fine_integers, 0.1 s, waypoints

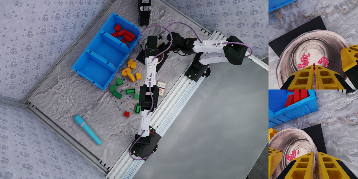R 274 -238 65, 67 18 -72, -6 -95 -30, 6. L 283 -161 76, 15 -34 -93, -39 -89 26, 2. Camera 87 285 1290, 11 -16 -98, -79 -61 1
27373,-23848,6509,-26780,2476,-10254,625,28273,-16107,7557,27659,-5238,3002,235

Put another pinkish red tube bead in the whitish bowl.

27350,-23874,6489,-26763,2550,-10199,71,28193,-14521,8837,27669,-5216,3144,979
